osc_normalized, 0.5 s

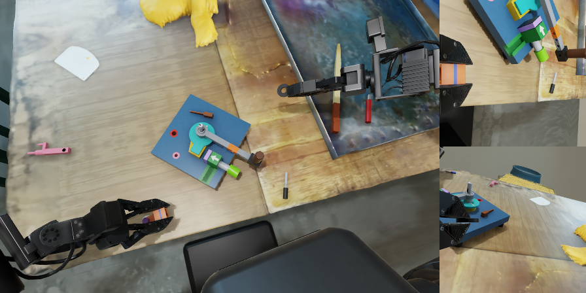R 442 -225 170, 31 82 -49, 18 -55 -81, 6. L 234 164 87, 5 -70 -71, -100 -8 1, 26. Camera 170 38 709, 31 -8 -95, -25 -97 0

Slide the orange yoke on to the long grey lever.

[0.050, 0.011, -0.039, -0.013, -0.055, -0.011, 1.00, 0.002, -0.002, 0.001, 0.000, 0.000, 0.000, 1.00]
